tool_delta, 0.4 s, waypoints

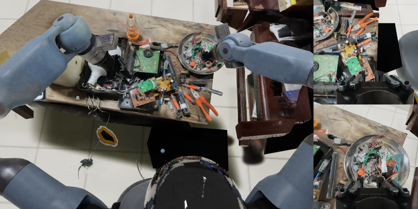R 208 933 582, -13 89 44, 96 0 28, 30. L -101 834 419, 43 90 -3, -7 0 -100, 25. Camera 1061, 0 93 36, 100 0 0

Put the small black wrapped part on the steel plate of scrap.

R360367501503481500499 L500500500501500500499
